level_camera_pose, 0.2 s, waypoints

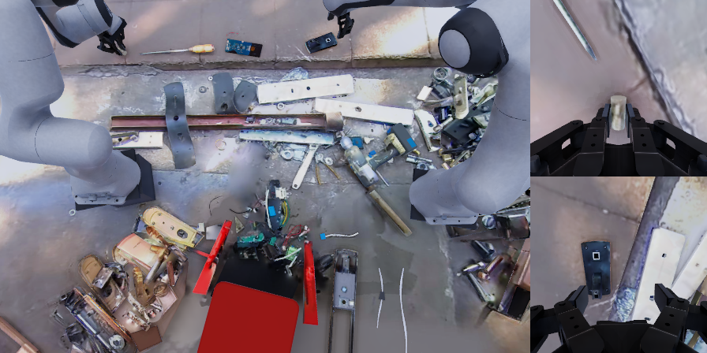R 246 920 770, 1 100 0, 36 -1 -93, 73. L -566 1070 789, 3 100 0, -48 1 -88, 17. Camera 1141, 0 97 25, 100 0 0
R562730443501600500536499407073 L358768447503600500452501412017

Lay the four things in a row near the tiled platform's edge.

R562730442501600500536499407073 L359769447504600500452501412037
